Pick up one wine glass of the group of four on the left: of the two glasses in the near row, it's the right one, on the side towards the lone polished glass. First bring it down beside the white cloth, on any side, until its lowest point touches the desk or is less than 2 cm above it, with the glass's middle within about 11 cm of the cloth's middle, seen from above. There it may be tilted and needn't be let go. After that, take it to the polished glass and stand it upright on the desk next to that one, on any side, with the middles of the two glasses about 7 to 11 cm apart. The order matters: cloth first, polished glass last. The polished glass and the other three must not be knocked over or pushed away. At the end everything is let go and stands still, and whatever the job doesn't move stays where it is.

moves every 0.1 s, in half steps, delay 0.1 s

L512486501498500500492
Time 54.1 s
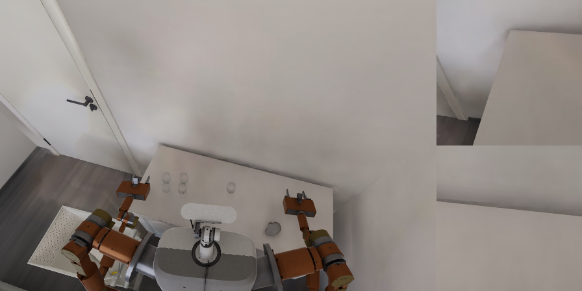C556 R619820393508537593599503490084e613805242 L394819412509536593599501490084e376808262

R496496502 L532472502496500500492
R496496502 L560460498494498498500
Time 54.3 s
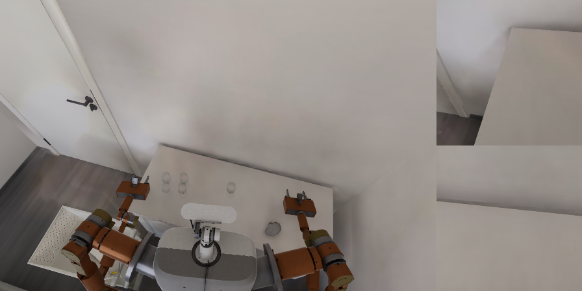C556 R619821393508537593599503490084e613805242 L394818412508538592600501490078e378808263

L580454494490496499500e527520544
L607466484484496499500e544522553
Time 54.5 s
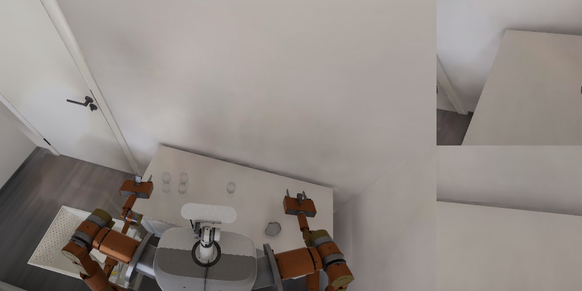C556 R619821393508537593599503490084e613805242 L401814412507541591600500492077e382810266

L622482475480494501500
L630490464478494500500
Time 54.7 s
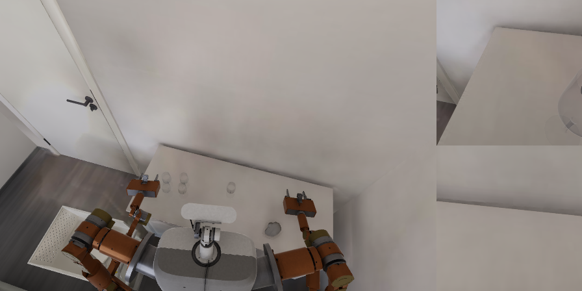C556 R619821393508537593599503490084e613805242 L412811410504547588600501495077e389812271

L627496454478494500500e583506540
L620500445480494498500e530508548
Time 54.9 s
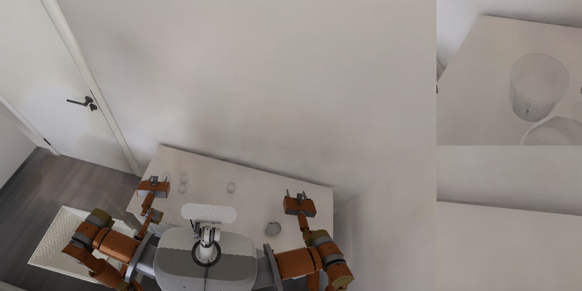C556 R619821393508537593599503490084e613805242 L426811405502554584600500498077e402813274

L610500438482496501500
L592500441488498501500
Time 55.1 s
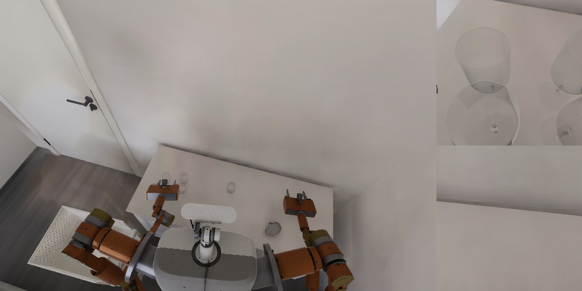C556 R619821393508537593599503490084e613805242 L438811399500561579600500501077e405814279

L580498448494500500500e506504526
L555498464e492508531
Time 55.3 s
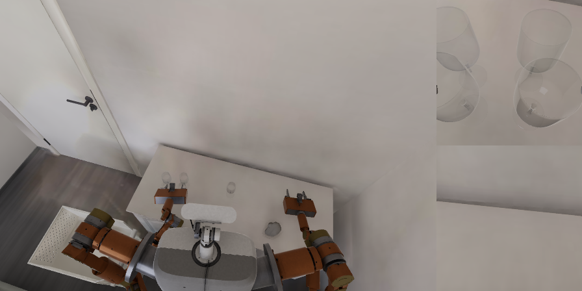C556 R619821393508537593599503490084e613805242 L448812393499564577600499502077e408814281

L536498477
L517498487
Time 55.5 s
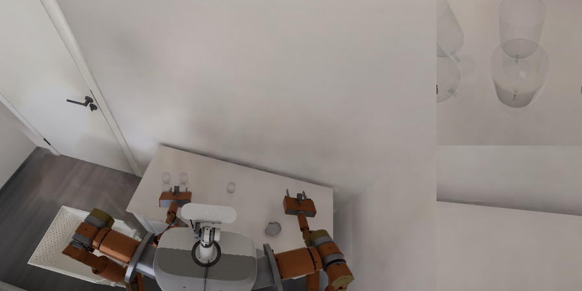C556 R619821393508537593599503490084e613805242 L453812390499564577600500502077e407814283

L506498496e491504513
L504498498e491504515
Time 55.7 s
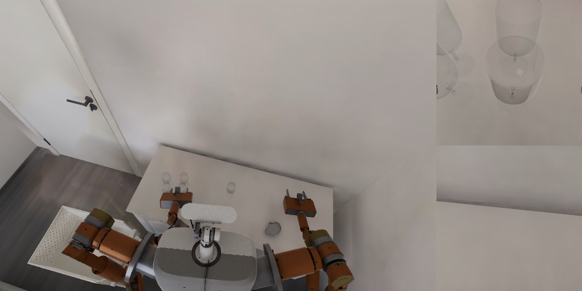C556 R619821393508537593599503490084e613805242 L453812389498564577600500502077e407814284

L504498500
L504498498
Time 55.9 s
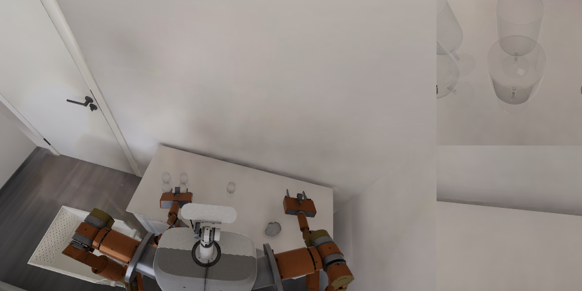C556 R619821393508537593599503490084e613805242 L453812389498564577600500502077e406815285

L504498498
hold
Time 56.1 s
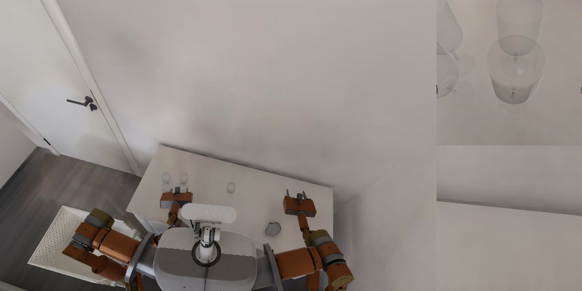C556 R619821393508537593599503490084e613805242 L453812389498564577600500502077e406815285

hold
hold
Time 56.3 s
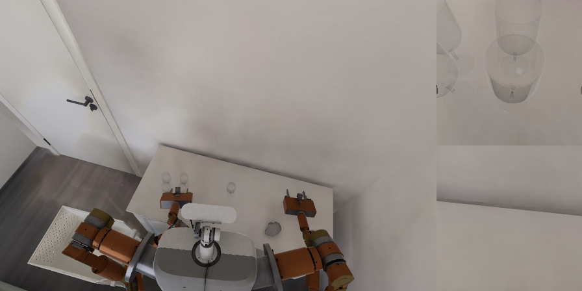C556 R619821393508537593599503490084e613805242 L454812389498564577600500502077e406815285

hold
L503514508
L505526516
L504542524e454514550
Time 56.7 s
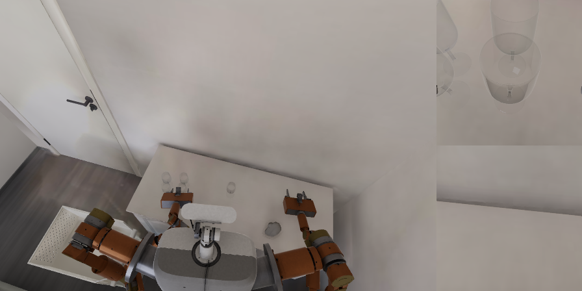C556 R619821393508537593599503490084e613805242 L454813389499564577600500501077e405815286

L502554530e441516565
L499554534
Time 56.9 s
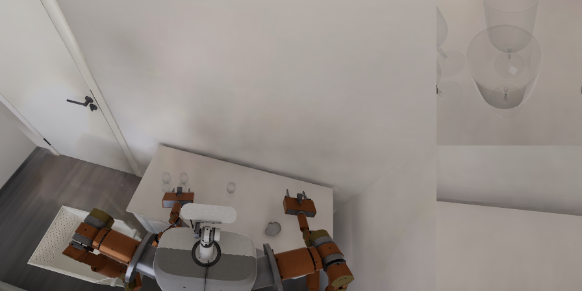C556 R619821393508537593599503490084e613805242 L455819392499564576600499502077e401816291

L498552532
L498540522e459504547
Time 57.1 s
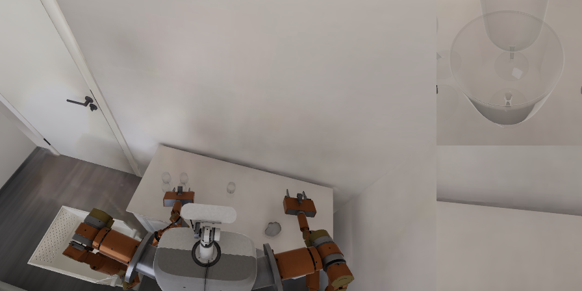C556 R619821393508537593599503490084e613805242 L455825396499564577600500501077e396817295

L499526516e460504553
L499510512
